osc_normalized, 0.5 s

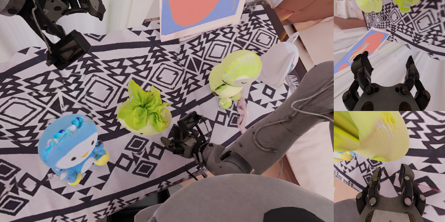R 256 -27 44, 48 59 -65, 50 -79 -35, 51. L 457 229 361, 20 -65 -74, -27 69 -67, 95. Camera 151 202 856, 22 -27 -94, -6 -96 26

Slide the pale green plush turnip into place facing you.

[-0.009, 0.040, -0.004, 0.007, -0.012, 0.010, 0.16, 0.001, 0.039, 0.067, 0.055, 0.034, -0.006, -0.60]
